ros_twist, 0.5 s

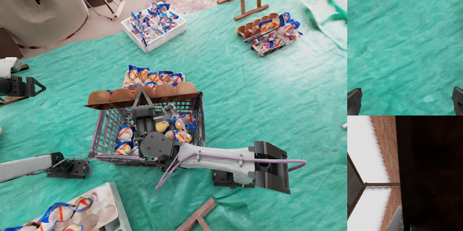R 215 -19 388, 97 21 13, 12 9 -99, 3. L 272 443 310, 48 0 -88, 1 -100 1, 90. Camera -21 -138 788, 38 4 -92, 5 -100 -2

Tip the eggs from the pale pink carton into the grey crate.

right_twist: {linear: {x: 0.000, y: 0.001, z: 0.000}, angular: {x: 0.00, y: 0.00, z: 0.00}}
right_gripper: {position: 0.000}
left_twist: {linear: {x: 0.000, y: 0.000, z: 0.000}, angular: {x: 0.00, y: 0.00, z: 0.00}}
left_gripper: {position: 0.090}
